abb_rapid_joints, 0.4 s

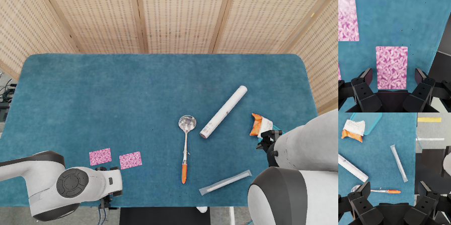R joints 1 -41 1 -153 0 112 44, 329 -243 323, 1 -1 -100, -100 -5 -1, 85. L joints -83 -32 107 -170 90 149 -35, 253 234 19, -1 1 -100, -96 -28 1, 76. Camera 243 -3 873, 37 2 -93, 6 -100 0
T_ROB_R: MoveAbsJ [1.1,-41.5,0.8,-153.4,-0.2,112.3,44.0], vmax, fine, tool0;
T_ROB_R: g_MoveTo 85.0;
T_ROB_L: MoveAbsJ [-83.0,-32.4,107.4,-169.7,90.3,148.8,-34.9], vmax, fine, tool0;
T_ROB_L: g_MoveTo 75.5;

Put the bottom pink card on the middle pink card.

T_ROB_L: MoveAbsJ [-84.5,-33.7,109.3,-168.9,91.6,149.1,-35.4], vmax, fine, tool0;
